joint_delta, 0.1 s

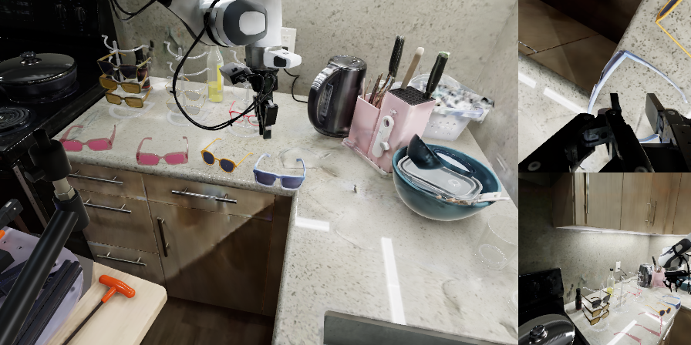R joints -18 46 -17 -85 -1 125 26, 565 -402 145, -20 -14 -97, 79 56 -24, 30. Camera -165 -603 613, 75 22 -63, 32 -95 5

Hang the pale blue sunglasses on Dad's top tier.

R459574491622526435542499
